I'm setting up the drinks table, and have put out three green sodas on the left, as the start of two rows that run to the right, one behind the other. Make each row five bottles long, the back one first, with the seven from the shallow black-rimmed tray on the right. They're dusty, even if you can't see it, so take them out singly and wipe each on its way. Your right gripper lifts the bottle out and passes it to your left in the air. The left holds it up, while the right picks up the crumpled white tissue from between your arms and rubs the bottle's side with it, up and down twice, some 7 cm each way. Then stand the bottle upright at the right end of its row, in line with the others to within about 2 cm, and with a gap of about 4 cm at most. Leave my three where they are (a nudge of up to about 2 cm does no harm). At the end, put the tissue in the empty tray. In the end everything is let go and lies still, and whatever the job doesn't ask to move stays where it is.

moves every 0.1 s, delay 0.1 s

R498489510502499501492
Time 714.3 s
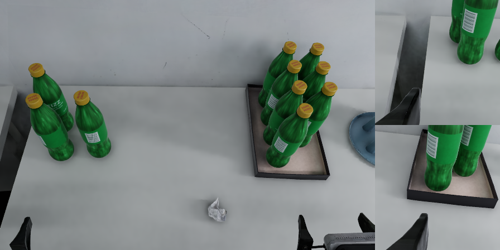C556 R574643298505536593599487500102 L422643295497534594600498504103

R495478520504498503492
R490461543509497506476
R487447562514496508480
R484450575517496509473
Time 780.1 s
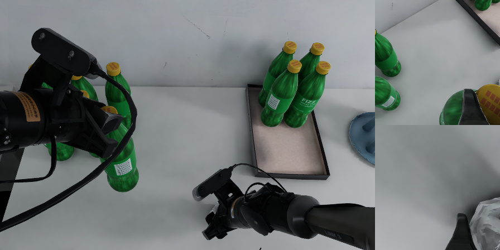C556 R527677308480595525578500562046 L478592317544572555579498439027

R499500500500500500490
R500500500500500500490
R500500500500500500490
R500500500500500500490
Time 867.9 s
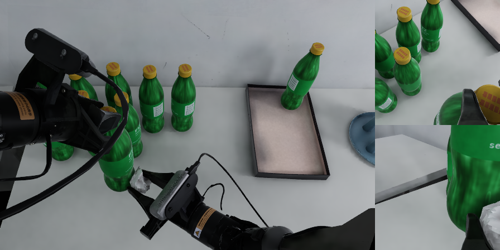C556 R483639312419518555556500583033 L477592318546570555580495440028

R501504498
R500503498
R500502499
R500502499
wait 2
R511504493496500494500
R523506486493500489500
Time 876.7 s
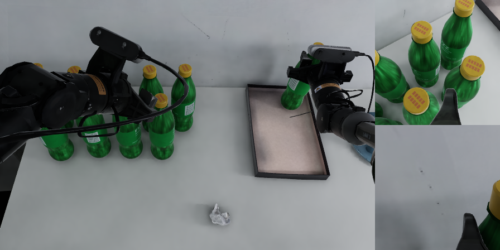C556 R584633396507521597600500493038 L485609342539571558584499445053

R498421497 L507485479500505500500
R486408486506498500490 L507482475501505500500
R473395476512496499490 L507481474501506500500
R456402462518491499490 L506480474501506500500
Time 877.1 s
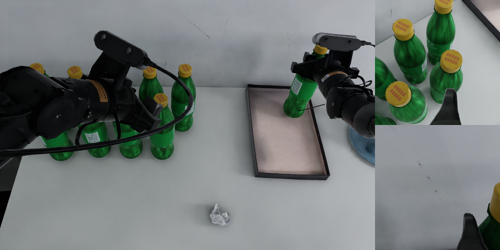C556 R583629391507539592600500492038 L488606335542572556581499441053

R442419450520488499490 L505481474501506500500
R438439442518486501490 L504480474502506500500
R438451441516484500490 L504479474502506500500
R439452441516483501490 L503480473502506500500
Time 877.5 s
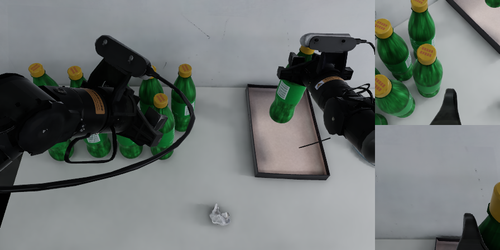C556 R565617374495536593600501505038 L491602327546571553576498436053

R440447442518483502490 L501481473501506500500
R440445442518481503490 L500481473501506500500
R440447442518480504490 L499481474502506500500
R440451441516478505490 L499481473502506500500
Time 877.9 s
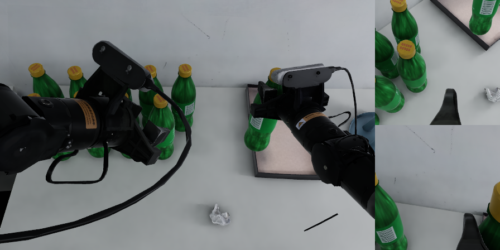C556 R545615353476535590597501526038 L492597318550571550572498430053

R440454441515477506490 L498481472502506500500
R440456440514476507490 L496482472501506500500
R439456440514475508490 L495483473501506500500
R439456439514474508490 L494483474502506500500
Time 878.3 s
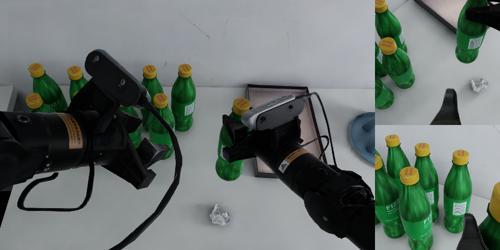C556 R525614332452535581586501551038 L493592308554571546567498425053

R440456439513473510490 L494483473502506500500
R443456441512474510490 L493484473502506500500
R445457444511475511490 L492484474502506500500
R457457457510481512490 L492487481501504500500
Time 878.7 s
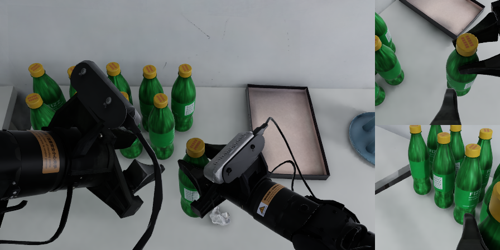C556 R503614307426535558562501578038 L492588298558570542560498420053

R468456471510487513490 L493489487501503500500
R482456488510494513490 L494493493
R489455498510498513490 L496494496
R494453504510500514490 L497495498
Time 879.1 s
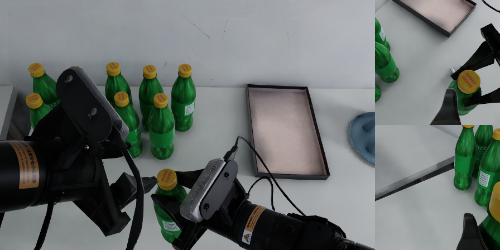C556 R496614299420536549553501585038 L490586295559570540558498419053

R495453505510501514490 L497496499
R495454505509501514490 L497495500
R495453505510501514490 L497495500
R496458505509501513490 L497496500
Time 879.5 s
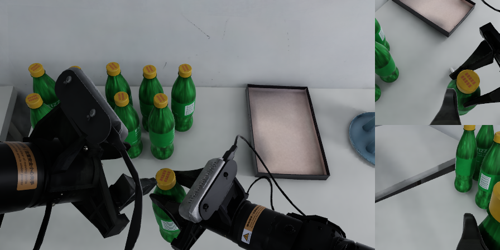C556 R496612299420534549552501585038 L490586295559570540558498419053

R498466504508501511490 L498497500
R499478502505501507490
R500488501503500504490
R500496500
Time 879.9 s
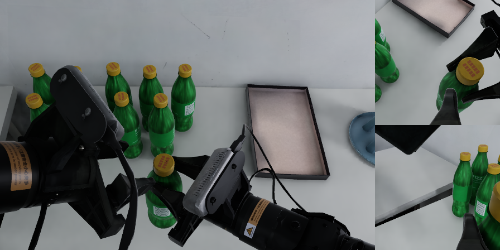C556 R494604300417523552553500585038 L490585294559570540558498419053

hold
hold
hold
hold
